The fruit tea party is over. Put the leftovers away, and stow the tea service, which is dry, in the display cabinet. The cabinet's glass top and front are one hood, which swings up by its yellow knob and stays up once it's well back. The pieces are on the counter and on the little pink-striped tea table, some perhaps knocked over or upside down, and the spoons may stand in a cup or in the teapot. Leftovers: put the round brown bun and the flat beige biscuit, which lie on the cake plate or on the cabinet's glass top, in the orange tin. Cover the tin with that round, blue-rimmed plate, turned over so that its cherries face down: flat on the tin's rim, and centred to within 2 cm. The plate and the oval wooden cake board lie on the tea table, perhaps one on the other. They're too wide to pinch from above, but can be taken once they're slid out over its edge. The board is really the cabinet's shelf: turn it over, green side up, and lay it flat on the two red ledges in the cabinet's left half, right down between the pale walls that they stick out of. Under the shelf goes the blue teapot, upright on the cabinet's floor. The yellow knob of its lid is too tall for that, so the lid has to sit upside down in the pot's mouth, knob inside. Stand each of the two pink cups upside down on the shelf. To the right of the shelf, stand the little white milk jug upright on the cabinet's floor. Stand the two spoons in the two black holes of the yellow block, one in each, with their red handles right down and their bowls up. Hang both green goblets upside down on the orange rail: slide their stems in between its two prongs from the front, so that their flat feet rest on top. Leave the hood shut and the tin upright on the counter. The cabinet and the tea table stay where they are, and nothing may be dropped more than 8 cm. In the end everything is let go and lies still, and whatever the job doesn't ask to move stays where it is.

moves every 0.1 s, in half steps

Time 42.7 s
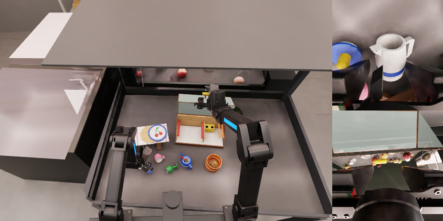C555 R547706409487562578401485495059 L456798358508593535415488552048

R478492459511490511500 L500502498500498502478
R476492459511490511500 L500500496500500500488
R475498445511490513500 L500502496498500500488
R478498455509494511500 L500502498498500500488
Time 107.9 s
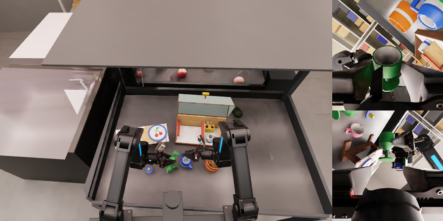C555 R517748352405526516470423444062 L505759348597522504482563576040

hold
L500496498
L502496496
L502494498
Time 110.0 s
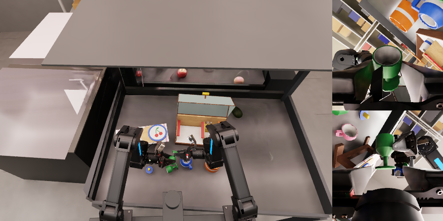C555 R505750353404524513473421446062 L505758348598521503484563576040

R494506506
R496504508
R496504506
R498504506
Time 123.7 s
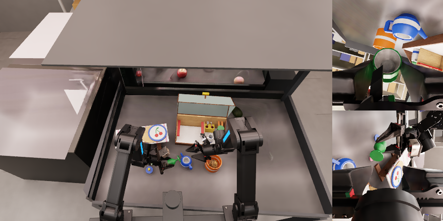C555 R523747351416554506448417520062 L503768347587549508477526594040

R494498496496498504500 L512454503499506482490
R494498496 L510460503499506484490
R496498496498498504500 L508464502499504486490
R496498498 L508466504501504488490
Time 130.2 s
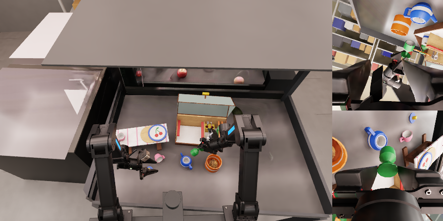C555 R543759364442580514421440515041 L481749334592539504483531594050

R573512524507500472490 L493486482500500496500
R573512526508500470490 L497490488
R575512526510500468490 L498494494
R565512523508500470490 L500496498
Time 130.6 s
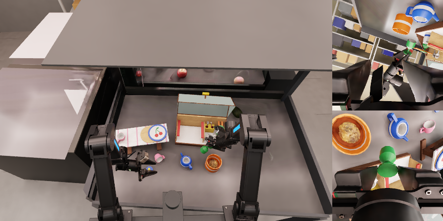C555 R556761369457588519412454512041 L481748332592538504483530594050

R567512528508500470490 L500496498
R570514532510500466490 L502496498
R559516523507502472490 L502496498
R551518523507502472490
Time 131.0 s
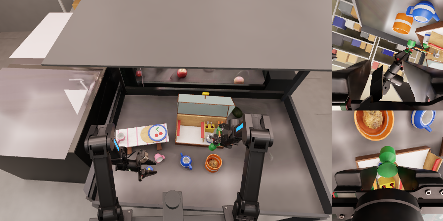C555 R568763373473593524405470511041 L481748332593538504483531594050

R545516526507502472490
R543514526507500472490
R529510518505500482490
R519512515505500482490
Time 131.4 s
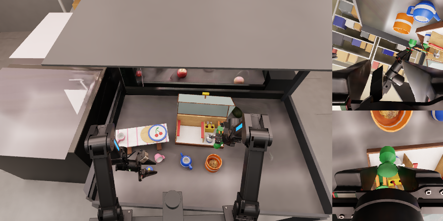C555 R574765377486595528402482511041 L481748332593537504483531594050

R517512517505500482490
R517512517505502480490
R515510517505502484490
R513510515505502486490
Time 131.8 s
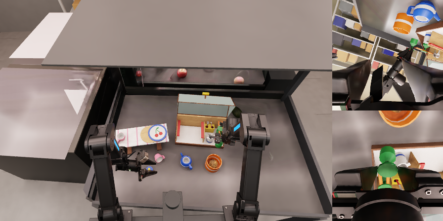C555 R576767380495595531401491510041 L481748332593537504483531594050

R509506511503500490490
R507508510503500488490
R507510512505502486490
R505510510505502488490
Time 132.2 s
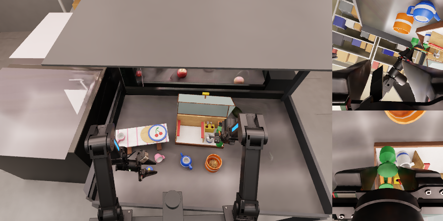C555 R577769381501594533401497510041 L481748332593537504483531594050

R506504508502502492490
R506502504
R504502500
R502504500
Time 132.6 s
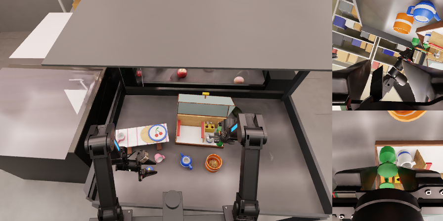C555 R577769382503594534401499510041 L481748332593537504483531594050

R502504500
hold
hold
hold
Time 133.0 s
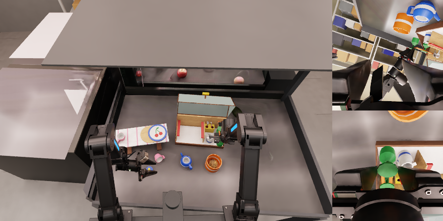C555 R578769382504594533401500510041 L481748332593537504483531594050

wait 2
R502500504
R502502508
R501502510498500498490
R502504508
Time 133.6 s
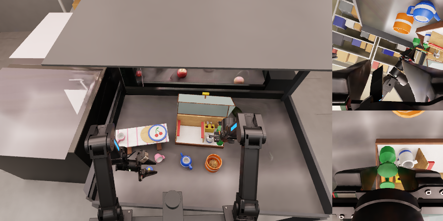C555 R578769384504594534401501511041 L481748332593537504483531594050

R501502518
R503502524
R501500516
R501502512
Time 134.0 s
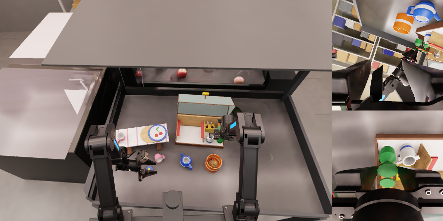C555 R578770388505594533401502511041 L481748332593537504483531594050

R501502514
R501500516
R499500514
R500502506
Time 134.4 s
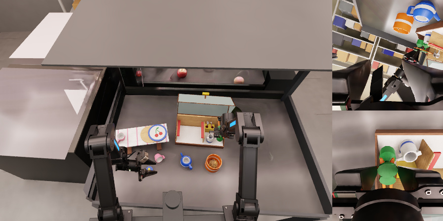C555 R579769391505594533401502511041 L481748332593537504483531594050

R500508502
R498514502
R498514502
R498508502
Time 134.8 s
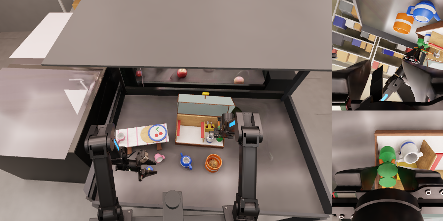C555 R579771392505594533401502511041 L481748332593537504483531594050

hold
hold
hold
R498502498498500502514
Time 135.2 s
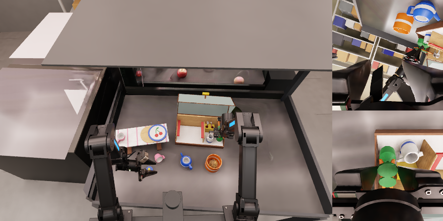C555 R579771392505594533401502511042 L481748332593537504483531594050

R498500500498500502511
R500500498498500500507
hold
hold
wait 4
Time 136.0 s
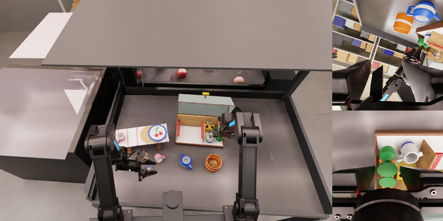C555 R579771392505595532401502511051 L481748332593537504483531594050

hold
R498494498
R498486496
R499470490
R499458490
R489452479502494500500
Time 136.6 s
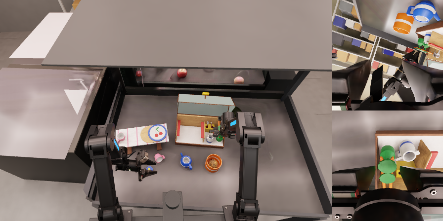C555 R578766390505595532401502511051 L481748332593537504483531594050

R478450469502490500500
R458472462502478500500
R442492463502468500500
R448504469502470500500
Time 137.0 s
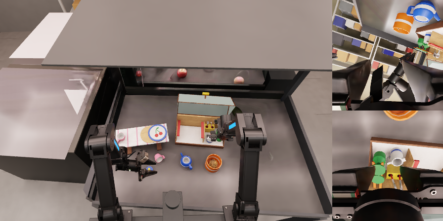C555 R571762381500595531400501498051 L481748332593537504483531594050

R449506471502470500500
R445508471504468500500
R447510473504470500500
R445512473504470500533
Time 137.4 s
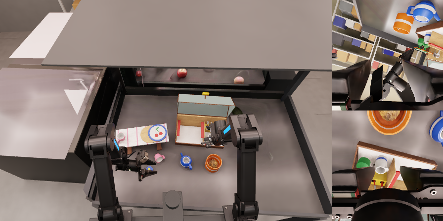C555 R561765375494595531402501480057 L481748332593537504483531594050

R443514473506468500532
R447514473504470500520
R443518473504470500500
R444522469504468500500
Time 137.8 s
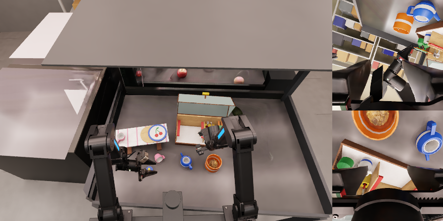C555 R551769369489595530407501462082 L481748332593537504483531594050

R447520471502470500500
R445522471502470502500
R443526471504468502500
R446526469502470502500
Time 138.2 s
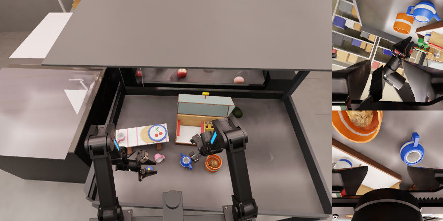C555 R541774362483595527416501445082 L481748332593537504483531594050

R445524473502472500500
R451524479502474500500
R457524480502476500500
R465518486504480502500
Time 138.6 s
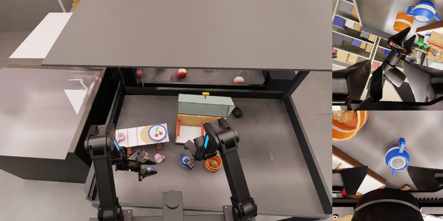C555 R532779357479595524426501433082 L481748332593537504483531594050

R470514492504486502500
R476512497502488502500
R480512499502490502500
R484510497502492502500
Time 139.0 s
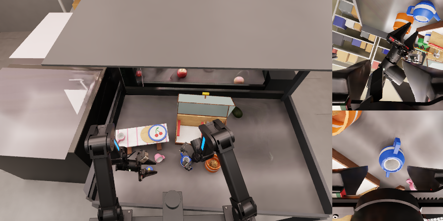C555 R529782356477594523430501429082 L481748332593537504483531594050

R484508497502492502500
R484506499502492502500
R488504499
R490504499
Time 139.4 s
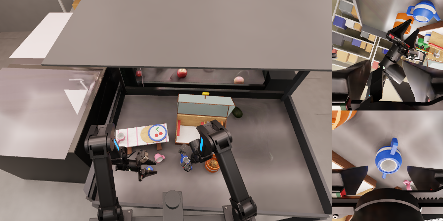C555 R527784355476594523432500427082 L481748332593537504483531594050

R492506504
R492504504
R494500502
R496498502
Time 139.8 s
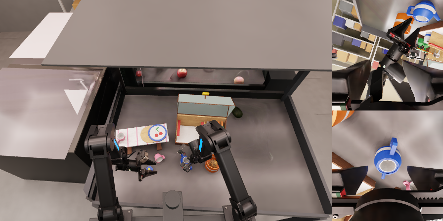C555 R526785355476594523433501426082 L481748332593537504483531594050

R498498502
hold
hold
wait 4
R498506502 L496508504500500502485
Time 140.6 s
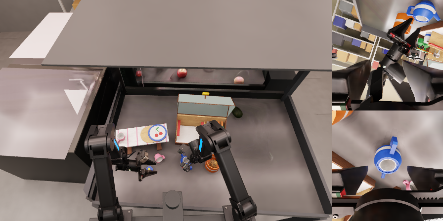C555 R526784355475594523433501426082 L481748332593537504483531594048

R494512502 L492516508502500504485
R490522503 L483532513506500508492
R488528507 L479546515507500512500
R487530509 L471560520511498517500
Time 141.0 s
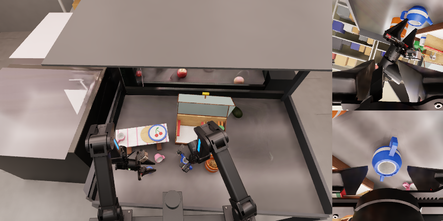C555 R524789356475594523434500425082 L478753335591541506482527595037

R489530509500504498500 L465568522513498519500
R492520506 L473550515509500515500
R496518506 L473552515509500515500
R496520508 L467562516511500515500
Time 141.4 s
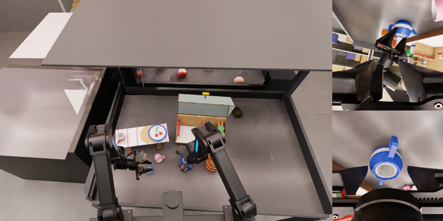C555 R523793357475594523433501426082 L473763339587548510479519596037

R498520506 L469558512509500515500
R498514502 L467558512509500517500
R500508502 L465566514511500517500
R500506504 L470560508509500515500
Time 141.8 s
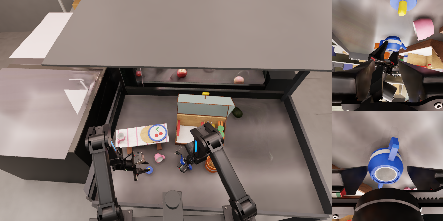C555 R522795357475594523433500426082 L467773342583554513477511597037

R502504504 L468560504509500517500
L464566508509500519500
L474552503505500514500
R502502502502502500474 L478540501505500512500
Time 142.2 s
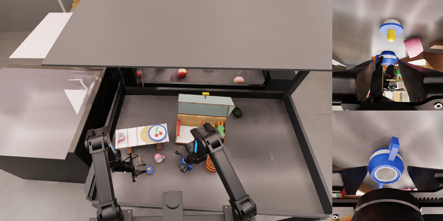C555 R522795358475594523433501426078 L462783344578560517476504597037

R502502502502502500474 L478540501505500510500
R500502500500502500484 L478540499503500510500
R500502498500500500488 L482532495502500508500
R500502498500500500488 L490518495
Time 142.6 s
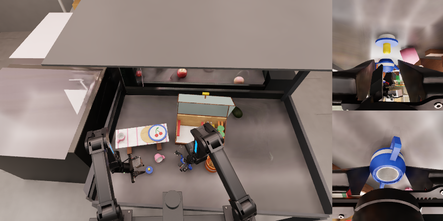C555 R522795358475594524432501426070 L459788344575563518477500597037

R500500498500500500488 L496512494
R500492498 L498508494
R500486498 L498508494
R502470500 L498506494
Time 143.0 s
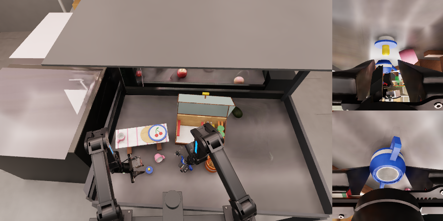C555 R523795357476594523432501426070 L458788344575564519476499597037

R500454508 L498506494
R504444532502502500490 L498506494
R513444551 L500504496
R513454549500504500490
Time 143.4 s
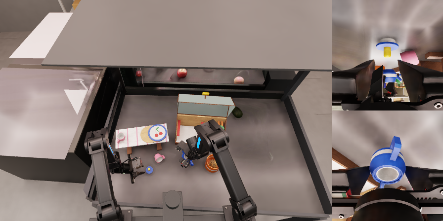C555 R524786363477594524430501428070 L458789344574564518476500597037

R511466555
R509478563500502502490
R512478575500504502490
R509484551
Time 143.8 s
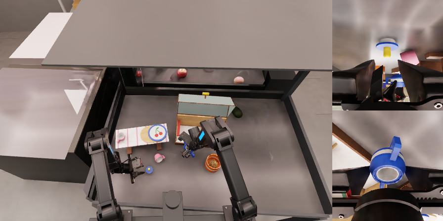C555 R527782375478594526428502431070 L458789344574564518476500597037

R506490544498500502490
R501492556498502502490
R504486576
R503488552
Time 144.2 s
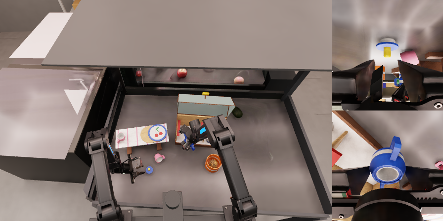C555 R528781386478594526426502433070 L458789344574564518476500597037

R502492546498502502490
R499494552498502502490
R499488562500504502490
R500488544
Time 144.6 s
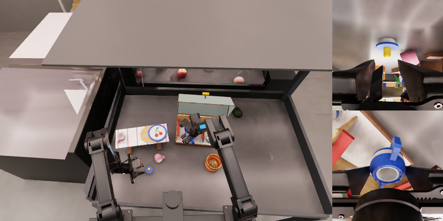C555 R529780396479594526424501435070 L458789344574564518476500597037

R500492532
R500496530498502502490
R500492534
R501490528
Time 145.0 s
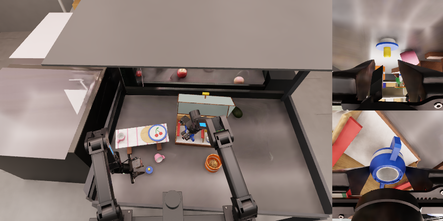C555 R529780401480594526424501436070 L458789344574564518476500597037

R497492522
R495492520
R495492520500500502490
R497490520
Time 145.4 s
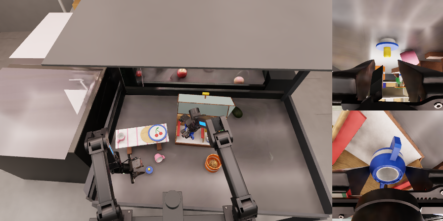C555 R529780404480595525423501436070 L458789344574564518476500597037

R497492516
R497492514502502502490
R497492516
R497492514
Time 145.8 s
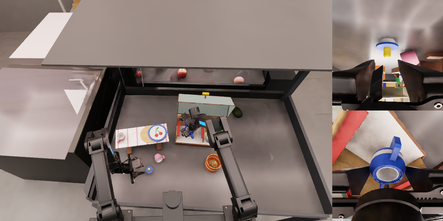C555 R529780405480595526423501436070 L458789344574564518476500597037

R497492510
R500492506
R500492508
R500492508
R500492508
R498494506
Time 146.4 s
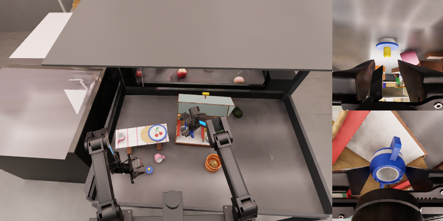C555 R529780406480594526423501437070 L458789344574564518476500597037

R498494504
R498496502
R498496502
R498496502
R498496502
hold
R498504502
R500510502498500500490
R500518500496500500490
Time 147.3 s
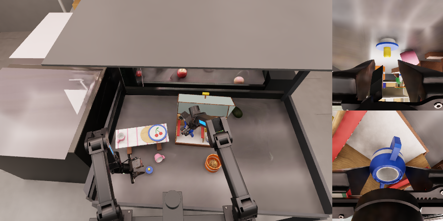C555 R528779408479594527423501436070 L458789344574564518476500597037

R500528492490500499490
R503532490490500497490
R503528490492500498490
R502524492494500498490
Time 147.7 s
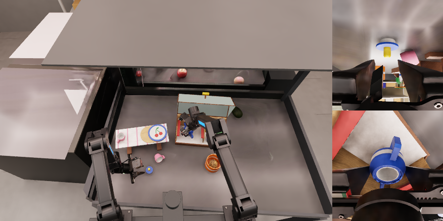C555 R528783407479595523423499436070 L458789344574564518476500597037

R502518494
R502518494
R502522494
R500524494
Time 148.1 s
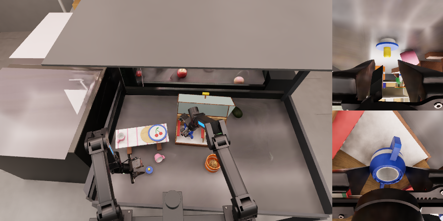C555 R528786407480595522423498436070 L458789344574564518476500597037

R500520494
R500512496
R500506496
R500506496
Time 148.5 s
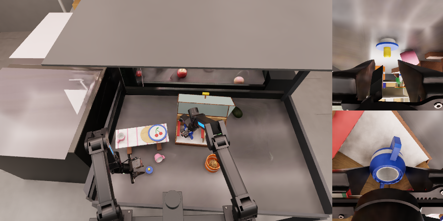C555 R528787407480595522423498436070 L458789344574564518476500597037

R500508496
R500508496498500500514
R500506496498500500513
R500504496498500500509
